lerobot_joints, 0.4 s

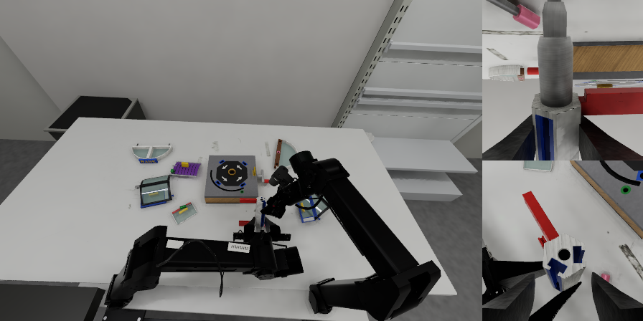R joints 19 85 81 -75 -35 -28, 231 -128 163, -1 60 -80, 78 -50 -38, 48. L joints -83 120 96 -49 -67 109, 213 -111 108, 90 0 -44, 0 100 -1, 32. Camera -59 -33 739, 64 -1 -77, 2 -100 3
{"right_j1.pos": 19.4, "right_j2.pos": 85.1, "right_j3.pos": 80.7, "right_j4.pos": -75.3, "right_j5.pos": -35.4, "right_j6.pos": -28.3, "right_grip.pos": 55, "left_j1.pos": -83.4, "left_j2.pos": 120.2, "left_j3.pos": 96.4, "left_j4.pos": -48.7, "left_j5.pos": -66.5, "left_j6.pos": 109.0, "left_grip.pos": 36}

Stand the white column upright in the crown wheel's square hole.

{"right_j1.pos": 21.5, "right_j2.pos": 84.8, "right_j3.pos": 77.4, "right_j4.pos": -70.2, "right_j5.pos": -34.9, "right_j6.pos": -25.2, "right_grip.pos": 55, "left_j1.pos": -83.4, "left_j2.pos": 120.2, "left_j3.pos": 96.4, "left_j4.pos": -48.7, "left_j5.pos": -66.5, "left_j6.pos": 109.0, "left_grip.pos": 0}
